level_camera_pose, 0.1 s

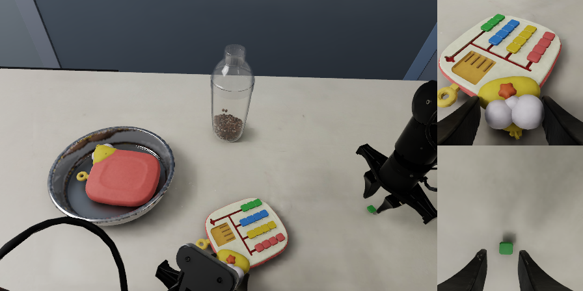R 327 477 310, 0 100 2, 41 2 -91, 26. L 35 484 174, 46 51 72, 85 -1 -53, 55. Camera 509, 3 73 68, 100 -4 0
R582619327500600502541502409026 L509621294546551572585499447055

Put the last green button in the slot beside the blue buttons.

R582621327500600500541500409027 L509621294546551572585499447014
